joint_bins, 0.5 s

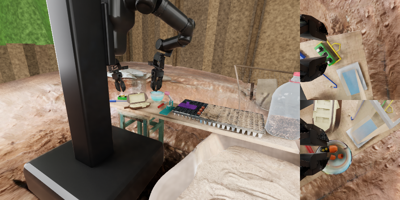R joints -64 -28 86 -91 -78 68 -15, 388 -62 117, 9 16 -98, 86 -51 0, 16. L joints -37 58 -64 -93 96 52 24, 340 255 70, 9 -21 -97, -24 -95 18, 41. Camera -701 -649 447, 82 48 -32, 51 -86 0

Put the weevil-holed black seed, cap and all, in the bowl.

127 142 145 162 161 101 165 0 118 101 136 173 200 137 199 129
